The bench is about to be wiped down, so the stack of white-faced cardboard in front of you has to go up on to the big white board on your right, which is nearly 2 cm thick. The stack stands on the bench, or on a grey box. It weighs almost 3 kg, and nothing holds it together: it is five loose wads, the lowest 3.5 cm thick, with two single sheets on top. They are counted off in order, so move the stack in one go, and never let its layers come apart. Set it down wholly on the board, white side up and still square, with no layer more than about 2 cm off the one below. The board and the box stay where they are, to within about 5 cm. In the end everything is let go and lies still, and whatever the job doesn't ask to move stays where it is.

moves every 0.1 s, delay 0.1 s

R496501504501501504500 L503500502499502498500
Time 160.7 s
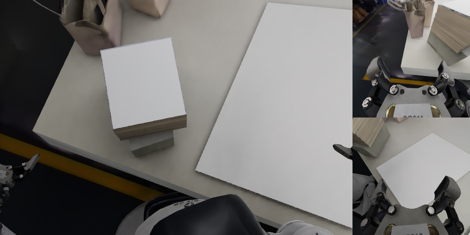C576 R610724302456560567584500555127e632720187 L392747293524527593597498476126e427765189

R492501507502502508500 L505500504498504497500
R485503511502502512500 L508501507496508495500
R480503515502503516500 L511501508495510493500e470480493
R473505520503502521500 L514502511493511491500e464475495
R468506523503501524500 L517504512491513490500
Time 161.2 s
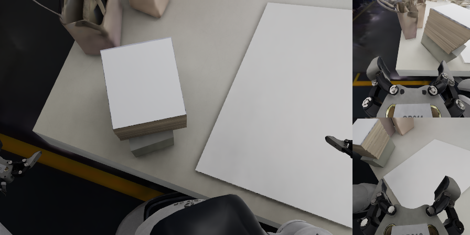C576 R604724308448548571585516551127e632722188 L396745297537527589593488465126e418759188

R466508523502500524500 L518504514490513490500
R466507523501498522500 L517503514490512490500
R466508523500497521500 L518501514490511490500
R467508523499496521500 L517502514490511490500
R467509522498495519500 L517502514490510491500e474473518
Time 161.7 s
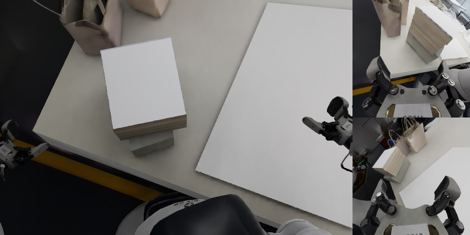C576 R588726320433521571571547553127e636725196 L406745303561530573578464449126e402747193

R468509523497495518500 L517503515489509491500e476472518
R467509523497494517500 L518503514489508491500
R467509522496493515500 L518503514489507491500
R467510522494492513500 L518502514490506491500
R467510522494492512500 L518502514490505492500
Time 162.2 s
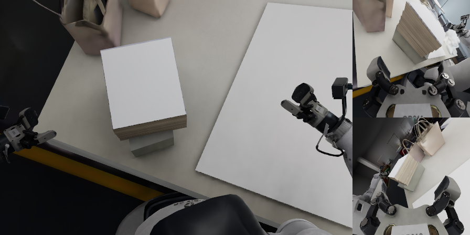C576 R571729331423504563548569555127e643724214 L415745310576529558562442447126e392737203

R467510522493492511500 L519502514490504491500e493487521
R467512521491491511500 L519501514490504491500e494489521
R467512520490490509500 L518504513489503492500
R467514520489490507500 L519503513489502491500
R467513520488490506500 L520502513490501490500
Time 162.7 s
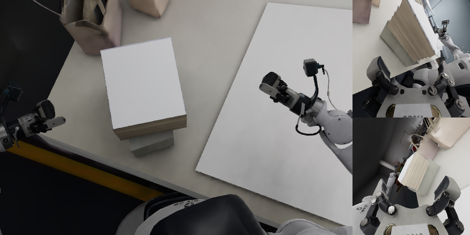C576 R554733341414496550524584548127e644719239 L423746317584525548548424456126e390734213

R466515519487490506500 L520502513491500490500e503502514
R466515517485491505500 L520502512491499490500e502501511
R466517516484491503500 L519505511490498491500
R466517515483491502500 L520505511491497490500
R466518514481491501500 L521506510492497489500
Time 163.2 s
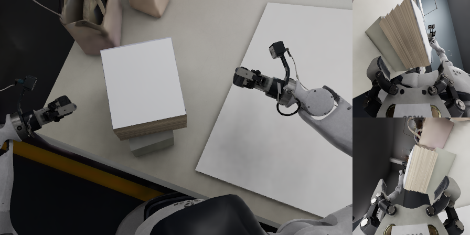C576 R536740349406500535510596526127e637715263 L433747324587517547533410471126e392737219

R469516510479491500500 L519506507492496489500
R472515507479491499500 L517507506492495488500
R478513504481493499500 L514507503493496490500
R482512503483495499500 L512508502494496492500
R488509502487497498500 L509506501496496494500
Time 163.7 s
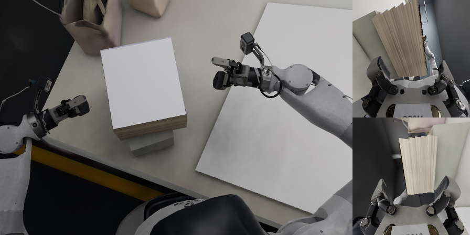C576 R522749352402511519509599491127e627714278 L441749328585506552517403484126e395742219

R490507501490498498500 L507505500497497495500
R495503500495499500500 L504502499498499497500
hold
hold
hold
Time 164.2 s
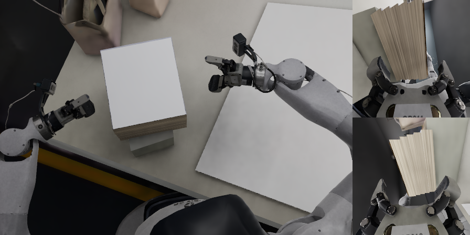C576 R518752352402515515512597480127e624714281 L443751328583503555512401488126e396744218

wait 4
R496501500500498500500 L502501501500501500500
R493503500500497500500 L504503501500503500500
R486505500500495501500 L508504502500505501500
R482506499500493501500 L510505503500506502500
R480507499500492501500 L512504503500506502500
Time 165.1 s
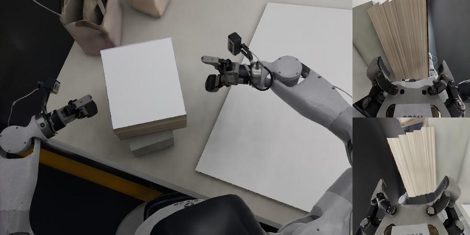C576 R514753352401514509512597481127e620715284 L445752328586504550511401489126e397745220

R481506499500492501500 L512504503500506501500
R481506499500492501500 L512504503500507501500
R481505499500492501500 L512504503500507502500
R481505498500494501500 L512503504501505502500
R480505498500495501500 L512503504501504501500
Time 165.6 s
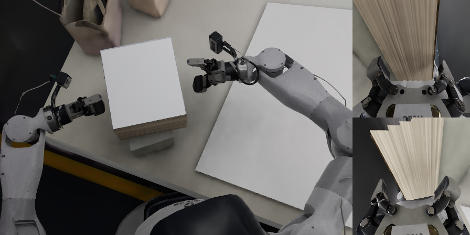C576 R504755350401512495512598482127e609718291 L451755329591507540512402488126e400746228

R483505497499496501500 L510504502500504501500
R486504498500497501500 L508504502500503501500
R491504499 L506503502
R493504499 L504502502
R495503498 L503501501e496494502
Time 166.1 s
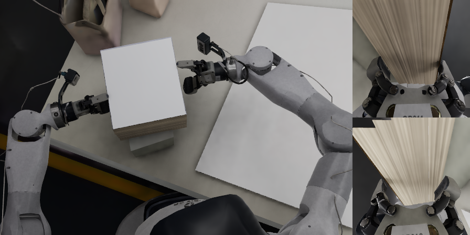C576 R498757349401510489512598483127e603720294 L455756330593507535513402487126e402747231

R495501498 L503499501e495493502
R495499497500499500500 L503500500500501500500
R495499496 L504500499
R495499496500498500500 L504500500
R496499496 L504500500
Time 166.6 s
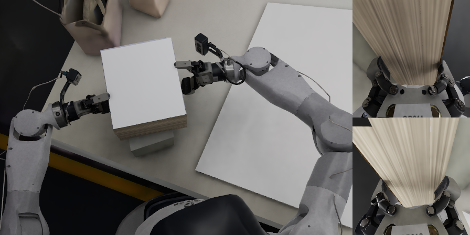C576 R496757349401510489511598483127e602721295 L457756330593506535512402487127e401746232

R496500496 L504500499501501500500
R495500496 L505499499
R496500496 L504500499e498496502
R496500496 L504500499e498496502
R496500496 L505500500
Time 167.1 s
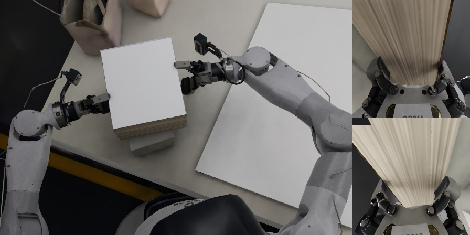C576 R496757348401510489512598483127e602721295 L457756330593506535512402487127e400745232

R496500496 L504500500
R496500496 L504500500
R496500496 L504500500
R496500496 L504500500
R496500496 L504500500
R495498495 L505499499
R493497494 L507498498
R491497493 L508498498
R489496492 L510497499
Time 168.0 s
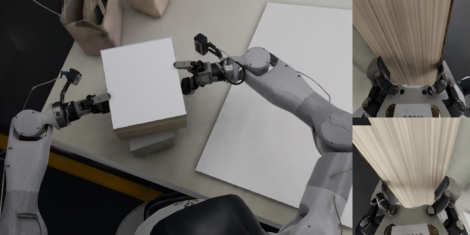C576 R496757349401510490512598483127e602720295 L457756330593507535512402487127e400745232

R488494491500497501500 L510496499
R488493491500497502500 L510494499
R487491490500496502500 L510493499502502499500
R486489490500496502500 L509492499502502498500
R485488490501496502500 L510490499502502498500
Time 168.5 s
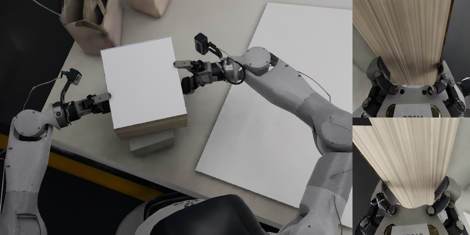C576 R496757349401511490512598483127e603720295 L457756330593507536513402487127e400745231

R485488490501496502500 L510489500502502498500
R484487489501496503500 L511489500503502498500
R485487489500496503500 L511489500503502498500e499496504
R485487489500496503500 L511489500503502498500e499496504
R485488489501496503500 L510489499503502498500
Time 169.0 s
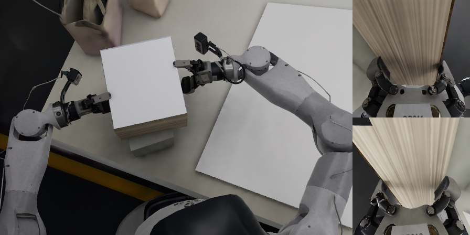C576 R496757349401511490513598483127e602720295 L457756330593508536513402488127e399744231

R485488488501496503500 L509489499503502498500
R484488488500496503500 L509489499503502498500
R485488488500496503500 L509489499503502498500
R485488488500496503500 L509489499503502498500
R485488488501496503500 L509489499503502498500
R485488488501496503500 L509489499503502498500
R485488488500496503500 L509489499503502498500
R485488488500496503500 L509489499503502498500
R485488488500496503500 L509489499503502498500
R484486489501495503500 L511486500503502498500
R483485489501494504500 L513484500503501498500
R482484489501494504500 L514482501504501498500
R482482488500495504500 L514481500504502497500
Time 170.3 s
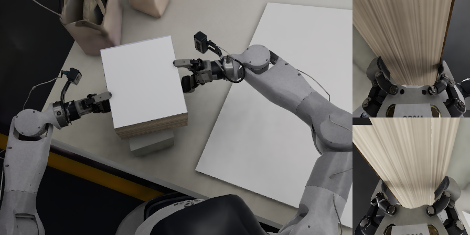C576 R496757350401511489513598483127e602720295 L457755331593508537513402488127e399743231

R481481486500495503500 L513480499504502497500
R481479485500495504500 L513479498504503497500
R481478484501495504500 L512478498504503497500
R475474480501494505500e495495503 L511478500504502497500
R475474479501493505500 L510478502504501497500
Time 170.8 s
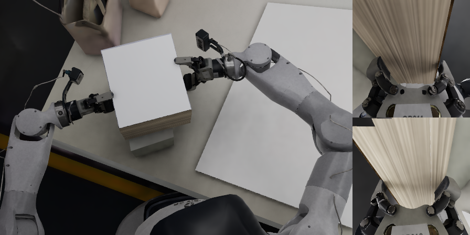C576 R496756351401513491514598483127e602720295 L458754330593509536514402489127e398743231

R479475482500494505500 L514477500505502496500
R480475483500494505500 L515475498505503496500
R481474483501494506500 L515474497505504496500
R482474482501495506500 L516474496505504496500
R484474482500495506500 L517473496505504496500
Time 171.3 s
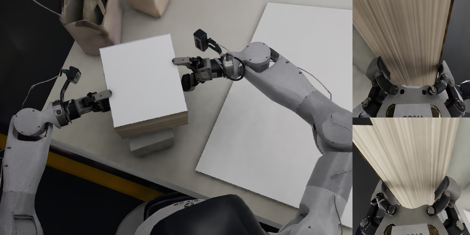C576 R495754350401514490515597483127e602719295 L458753331592510538515402489127e398742231

R485473482500494506500 L518473496505504496500
R486473482501494506500 L519473495505503495500
R488473482501495506500 L520472494505503495500
R489474482500495505500 L520473493505504495500
R490477481500495505500 L522476492504504495500
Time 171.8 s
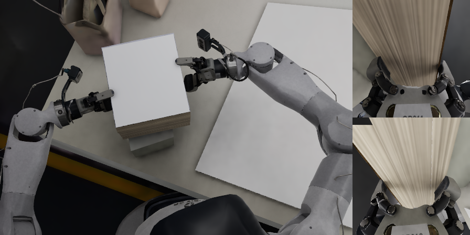C576 R498752349401513490514598483127e605717294 L460751330592510537515402489127e397742230

R492479481501495505500 L523478492504504495500
R494480480501495505500 L525480491504504496500
R495481480501496505500 L526480490504504496500
R496482480501496505500 L527481489504504496500
R497482480501495505500 L527481489504504496500
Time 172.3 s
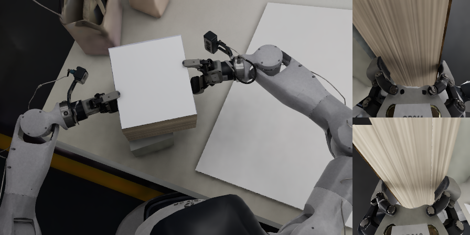C576 R503751347401512491514597482127e610716291 L465749329592509537514402489127e397742230

R497482480501495504500 L528481489504505496500
R497482480502495504500 L528481489504505496500
R497482481502496504500 L528481489504504495500
R497483481501496505500 L529481489504504495500
R497483481501496505500 L529481489504504495500
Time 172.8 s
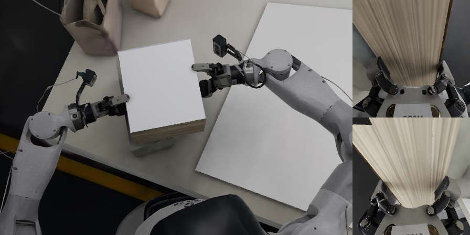C576 R509751344401513491514598483127e616716287 L471749326593510536515402489127e398743229

R498483481501496504500 L529480488505504495500
R498482481501495504500 L529480487504505495500
R497482481501495504500 L529480487504505495500
R497483481501496504500 L529480487504505495500e508509503
R497483481501496504500 L529480487504505495500
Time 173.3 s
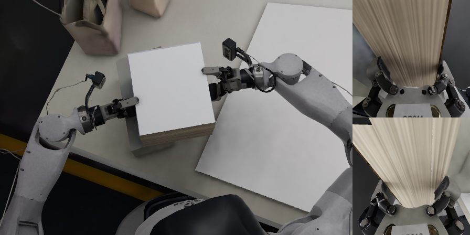C576 R516751341401513492514598483127e621715283 L478749324593509535514402488127e399744228

R497483482501495505500 L528479487504504495500
R498483482501495505500 L528479487504504495500
R498484481501495504500 L529480486504505495500
R498484481501496504500 L529480486504505495500
R498483482502496504500 L528479486504505495500
